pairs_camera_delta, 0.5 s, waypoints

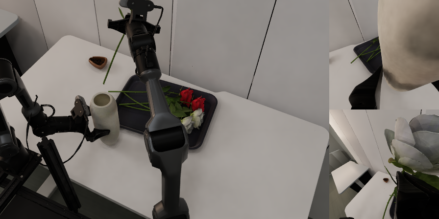R -105 -283 1105, -24 -58 78, 95 4 32, 4. L -230 46 1330, 82 -2 57, 41 71 -57, 93. Camera 1205, 0 -62 -78

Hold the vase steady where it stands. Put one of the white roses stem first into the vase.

R: position x=-70 y=+44 z=-63 rotation rx=+11.9 ry=+0.7 rz=-20.9 grip=-4 | L: grip=-41
